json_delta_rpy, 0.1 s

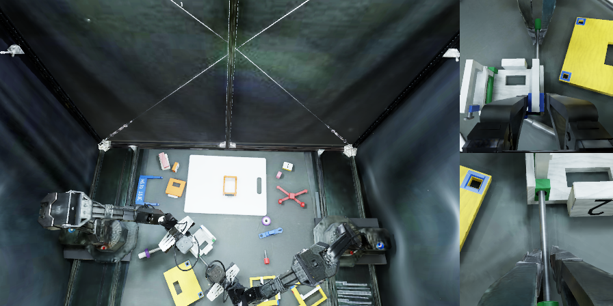R -113 64 24, 56 60 -57, 72 -69 -1, 5. L -32 149 61, -34 -42 -84, -73 68 -4, 20. Camera -177 10 1254, 42 -2 -91, 2 -100 3

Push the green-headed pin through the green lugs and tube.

{"right": {"position": {"x": -3.0, "y": -1.5, "z": 4.4}, "rotation": {"roll": 0.3, "pitch": 0.3, "yaw": 0.0}, "grip": 0.00}, "left": {"position": {"x": -1.4, "y": 1.2, "z": 0.0}, "grip": 0.00}}
